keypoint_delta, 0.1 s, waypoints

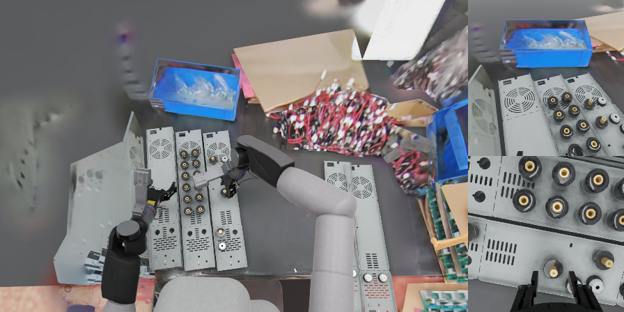R -54 1181 401, -25 96 -8, -29 0 96, 41. L -263 1088 388, 12 60 79, 99 -1 -15, 70. Camera 1245, -2 91 41, 100 2 0

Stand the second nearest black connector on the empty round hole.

R500501501502499495501500505
